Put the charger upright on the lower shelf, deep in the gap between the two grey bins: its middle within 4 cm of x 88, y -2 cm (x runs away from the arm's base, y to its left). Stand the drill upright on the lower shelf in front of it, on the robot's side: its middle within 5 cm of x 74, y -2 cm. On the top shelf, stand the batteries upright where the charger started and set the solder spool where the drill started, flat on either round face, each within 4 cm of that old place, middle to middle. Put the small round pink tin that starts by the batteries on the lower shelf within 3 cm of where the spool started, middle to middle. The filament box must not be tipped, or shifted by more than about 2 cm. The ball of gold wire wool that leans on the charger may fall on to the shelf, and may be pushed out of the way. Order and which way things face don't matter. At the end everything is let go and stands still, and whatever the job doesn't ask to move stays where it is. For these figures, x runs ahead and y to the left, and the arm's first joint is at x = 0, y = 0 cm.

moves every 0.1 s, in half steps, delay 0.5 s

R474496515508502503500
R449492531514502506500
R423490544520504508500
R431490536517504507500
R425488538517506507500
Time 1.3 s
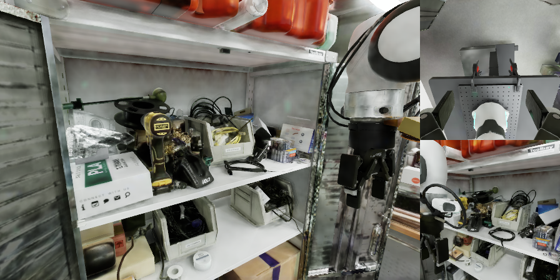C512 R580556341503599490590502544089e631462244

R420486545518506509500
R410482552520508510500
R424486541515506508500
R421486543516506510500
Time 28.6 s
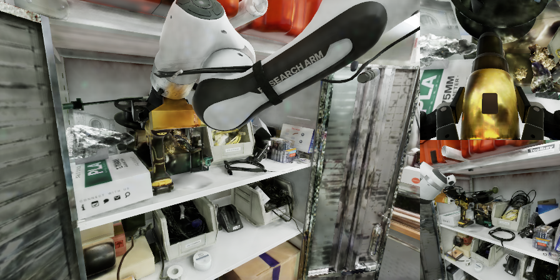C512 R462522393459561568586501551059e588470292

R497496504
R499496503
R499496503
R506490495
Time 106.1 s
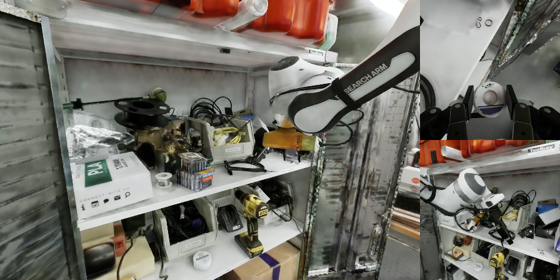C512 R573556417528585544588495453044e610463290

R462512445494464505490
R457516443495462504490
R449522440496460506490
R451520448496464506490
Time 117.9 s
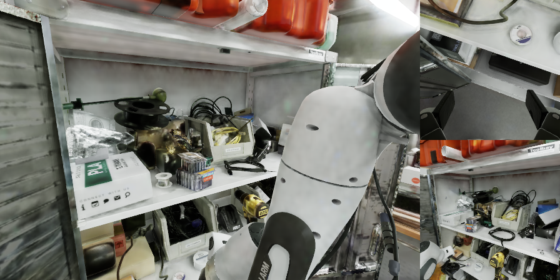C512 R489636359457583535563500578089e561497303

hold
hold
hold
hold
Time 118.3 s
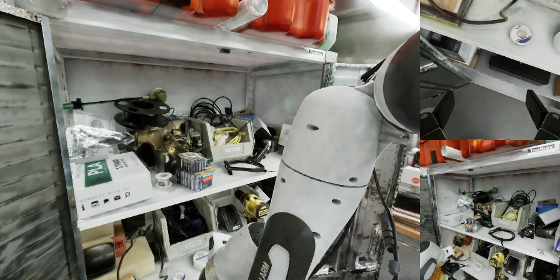C512 R489636359457583535563500578089e561497303

hold
hold
hold
hold
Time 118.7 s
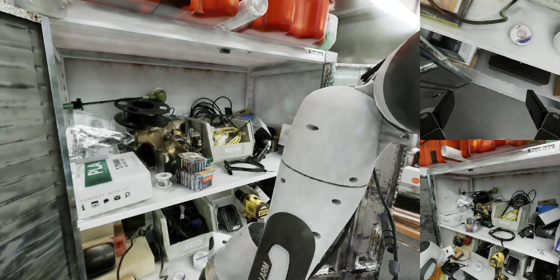C512 R489636359457583535563500578089e561497303

done
